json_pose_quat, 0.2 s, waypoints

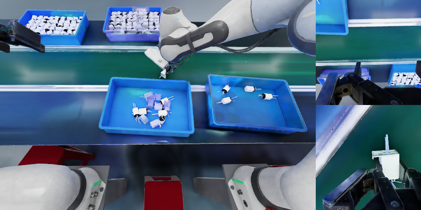R 586 -10 18, -2 1 -100, 74 67 -1, 30. L 344 399 387, 44 2 -90, -1 100 2, 88. Camera 35 52 655, 46 -2 -89, -1 -100 2
{"right": {"position": [0.586, -0.010, 0.018], "rotation": [0.010, -0.405, -0.914, 0.001], "gripper": 0.030}, "left": {"position": [0.344, 0.399, 0.387], "rotation": [0.225, -0.003, 0.974, 0.009], "gripper": 0.088}}

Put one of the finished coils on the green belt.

{"right": {"position": [0.598, -0.006, 0.020], "rotation": [-0.002, -0.402, -0.916, 0.000], "gripper": 0.000}}
